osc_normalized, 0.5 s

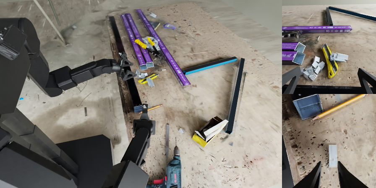R 429 -12 31, 15 48 -86, 96 -28 1, 29. L 436 336 116, 93 3 -37, 3 -100 -1, 99. Camera 328 -397 757, 14 63 -76, 98 -21 0

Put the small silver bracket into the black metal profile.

[-0.001, 0.001, -0.065, 0.000, 0.000, 0.000, 0.40, 0.000, 0.000, 0.000, 0.000, 0.000, 0.000, -0.98]
